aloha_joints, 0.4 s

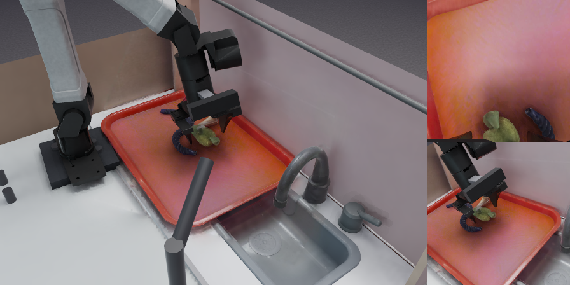R joints -20 88 48 -38 13 76, 261 -90 31, 11 -28 -95, -98 10 -14, 74. Camera -44 -704 557, 36 69 -63, 88 -47 0
[-0.342, 1.533, 0.835, -0.669, 0.232, 1.326, 1.00]

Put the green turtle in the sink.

[-0.344, 1.528, 0.825, -0.654, 0.232, 1.312, 0.90]
